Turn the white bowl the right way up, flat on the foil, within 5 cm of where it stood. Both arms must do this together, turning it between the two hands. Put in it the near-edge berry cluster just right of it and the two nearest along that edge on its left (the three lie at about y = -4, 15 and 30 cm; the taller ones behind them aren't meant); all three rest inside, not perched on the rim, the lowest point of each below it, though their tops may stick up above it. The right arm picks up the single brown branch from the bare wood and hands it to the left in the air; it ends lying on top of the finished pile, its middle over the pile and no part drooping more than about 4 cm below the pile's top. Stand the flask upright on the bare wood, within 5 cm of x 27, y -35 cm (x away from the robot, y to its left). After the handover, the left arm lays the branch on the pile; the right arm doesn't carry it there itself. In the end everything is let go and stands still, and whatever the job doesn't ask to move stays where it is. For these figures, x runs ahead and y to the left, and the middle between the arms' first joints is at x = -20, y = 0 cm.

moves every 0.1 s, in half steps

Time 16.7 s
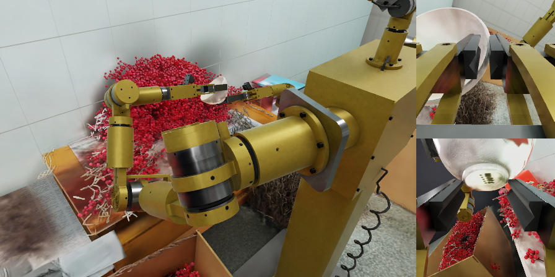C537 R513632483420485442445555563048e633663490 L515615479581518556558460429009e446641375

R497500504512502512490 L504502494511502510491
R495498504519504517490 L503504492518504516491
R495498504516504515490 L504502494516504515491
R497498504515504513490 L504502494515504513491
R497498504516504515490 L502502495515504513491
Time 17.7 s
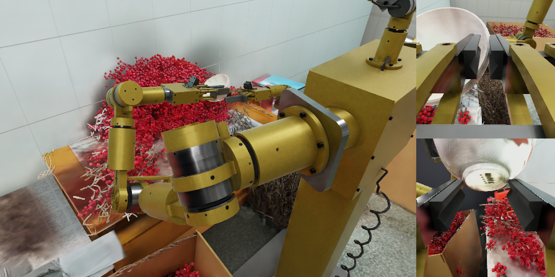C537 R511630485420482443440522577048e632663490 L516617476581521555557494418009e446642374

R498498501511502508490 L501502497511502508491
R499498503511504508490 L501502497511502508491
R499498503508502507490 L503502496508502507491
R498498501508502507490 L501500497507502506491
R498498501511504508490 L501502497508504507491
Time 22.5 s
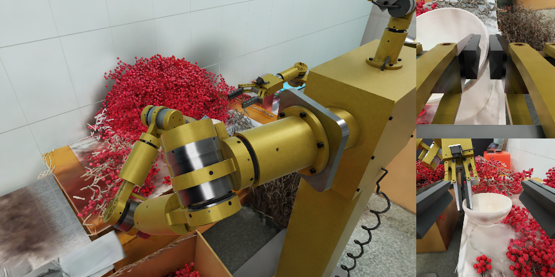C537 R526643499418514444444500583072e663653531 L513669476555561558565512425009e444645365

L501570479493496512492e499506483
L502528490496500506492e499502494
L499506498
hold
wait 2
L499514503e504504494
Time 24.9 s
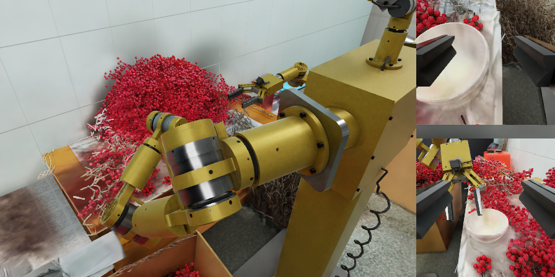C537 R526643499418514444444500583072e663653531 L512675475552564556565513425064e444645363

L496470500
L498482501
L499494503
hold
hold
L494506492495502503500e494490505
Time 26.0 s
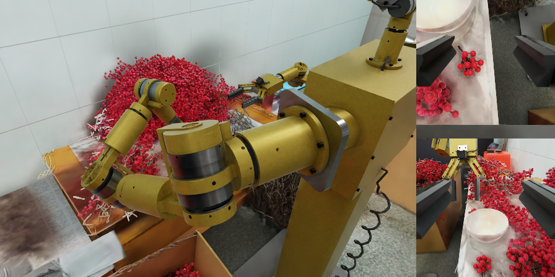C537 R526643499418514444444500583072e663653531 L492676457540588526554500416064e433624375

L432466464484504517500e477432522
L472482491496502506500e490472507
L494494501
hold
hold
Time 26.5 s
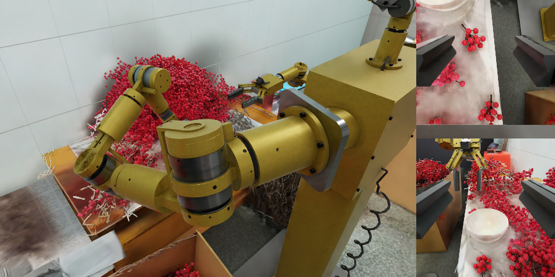C537 R526643499418514444444500583072e662653531 L486672454536591522553499415064e430616378

hold
R498502492499498498500e496500500
R496512469500494491500e481496502
R492522442503486483500e461492506
R493530424508480479500e438484510
R494538417511478472500e423476510
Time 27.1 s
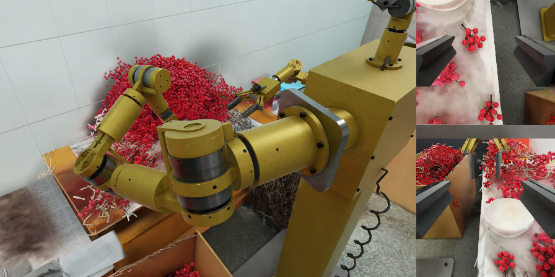C537 R526651486429529436435508576072e653650532 L486672454536591522553499415064e430616378

R497550419519480465500e410464512
R499554434526484461500e404454512
R504556458532488460500e401442512
R506552490537496460500e405434510
R505544520540504463500e410428507
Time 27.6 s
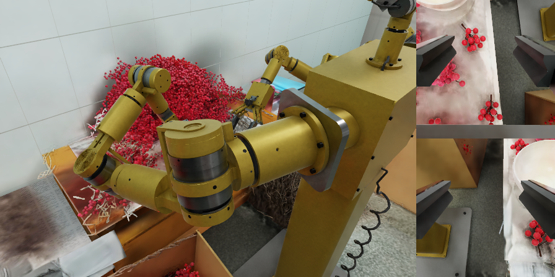C537 R528669476455570445434515574072e630637535 L486672454536591522553499415064e430616378

R502530546543510469500e419426503
R498514561542514476500e429428500
R494500563536514483500e445438500
R494492554528512489500e459450497
R495490531518508496500e477470498
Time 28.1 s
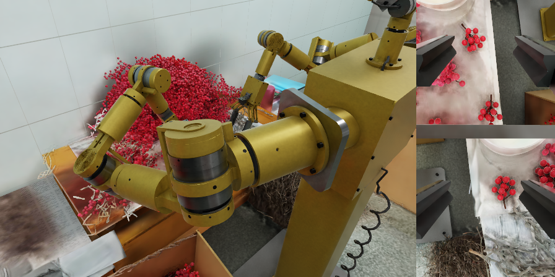C537 R529674491466591477447502585072e616622535 L486672454536591522553499415064e430616378

R496494511506502499500e491488500
hold
hold
hold
hold
R485534501e502518490
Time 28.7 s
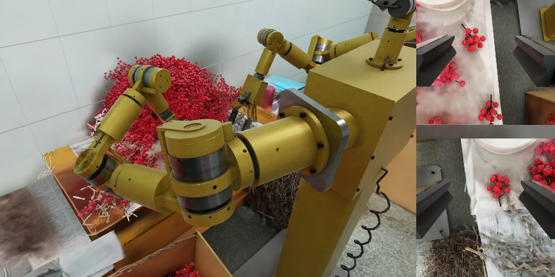C537 R527674492466591479447500585072e615622535 L486672454536591522553499415064e430616378

R461604507e508548474
R469624506e512554470
R496570497e507530483
R505518496
hold
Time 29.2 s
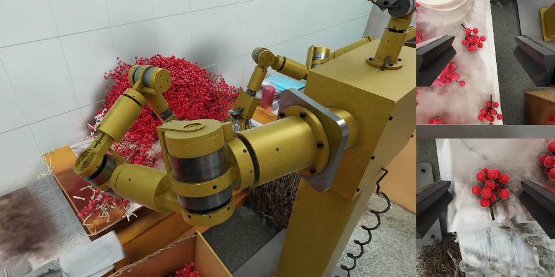C537 R523692493466592479447501585072e616629531 L486672454536591522553499415064e430616378

hold
hold
R500500500500500500460
R500500500500500500460
R500500500500500500460
R500500500500500500460
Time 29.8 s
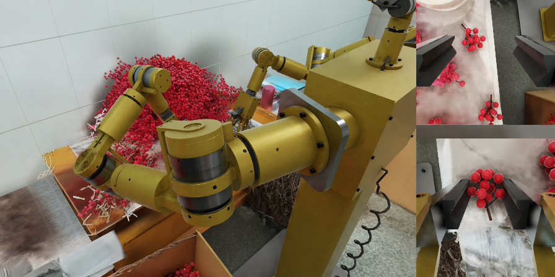C537 R523692493466592478447501585035e616628531 L486672454536591522553499415064e430616378

R500500500500500500466
R500500500500500500466
R500500500500500500466
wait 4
R493456499e483476501
R487374495e456432505
R485354496e452420505
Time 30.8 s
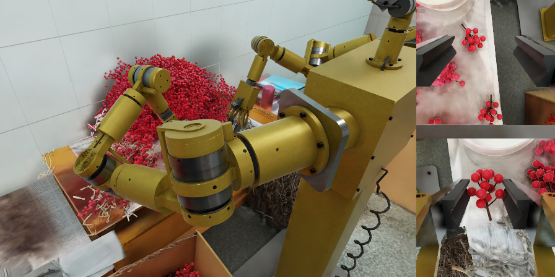C537 R522676493467592478448501585035e612622531 L486672454536591522553499415064e430616378

R484418499e475456503
R493480499
hold
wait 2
R486496498501502502490e491498491
R447490490500504504490e468494464
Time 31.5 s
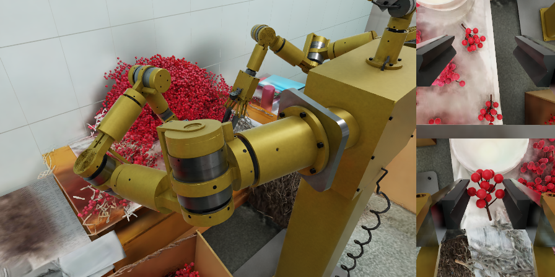C537 R518669492465591479448499586035e607616529 L486672454536591522553499415064e430616378

R412488473e444488434
R406492452e432482413
R422500433e438480408
R448506427498496496490e452482417
R475508448498496496490e471484443
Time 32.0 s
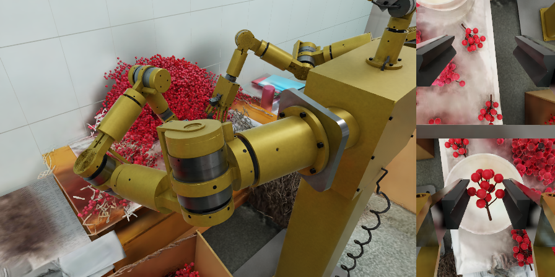C537 R499670481466592479448500586035e594613510 L486672454536591522553499415064e430616378

R492500469e489494477
R498500490
R500500500
hold
hold
R497530504e504512498
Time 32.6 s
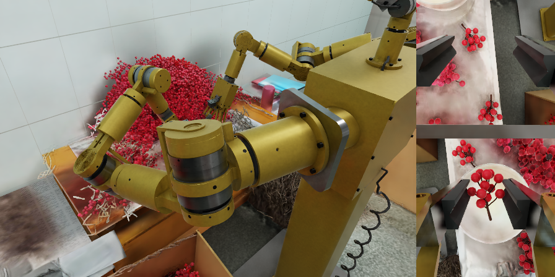C537 R498671479465591478448500585035e593613508 L486672454536591522553499415064e430616378

R497586512e515542495
R504602513e520550495
R509556505e510526498
R506514499
hold
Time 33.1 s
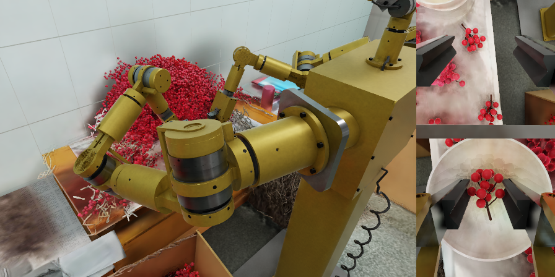C537 R498685480466591478448501585035e595620507 L486672454536591522553499415064e430616378

hold
hold
R500500500500500500514
R500500500500500500512
R501488502500500500510
R501476502
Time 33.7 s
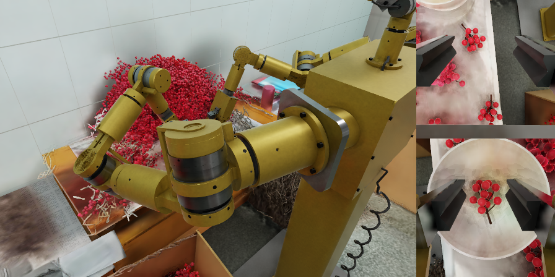C537 R498683481466591478447501585045e595619507 L486672454536591522553499415064e430616378

R500470504
R502470504
R502472504
R502472504
R500470504
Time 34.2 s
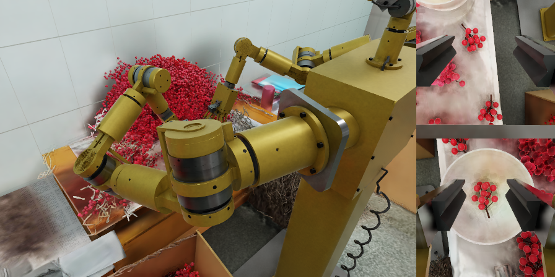C537 R499676481466591478448500585045e594616508 L486672454536591522553499415064e430616378

R499470503
R499482503
R498494501e499490507
Re501492506
hold
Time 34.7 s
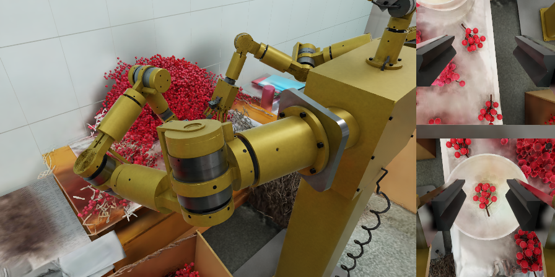C537 R499673481466592478447500585045e594614510 L486672454536591522553499415064e430616378

hold
hold
R502500510499502498500e502498504
R511500537499512498500e509502518
R520500575498526496500e519510535
R534502612499538494500e529512551
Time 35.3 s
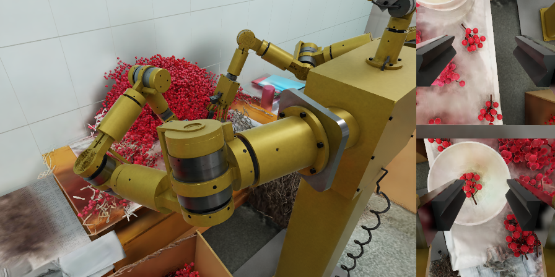C537 R501672493465592482460503592045e597615515 L486672454536591522553499415064e430616378

R546500638498548492500e539514563
R560498660499554494500e550514572
R578494673500560496500e562516579
R595494681502564495500e570514577
R607490679504566494500e574508576
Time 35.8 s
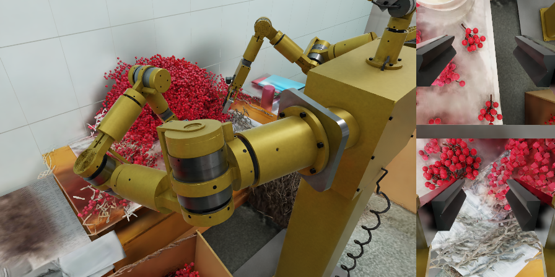C537 R521670535465594501516505599045e611618534 L486672454536591522553499415064e430616378

R616484669506564495500e578504571
R621482657508560498500e580502566
R619480638509556500500e579500558
R611480618508550498500e569494547
R595480592509540500500e557492537
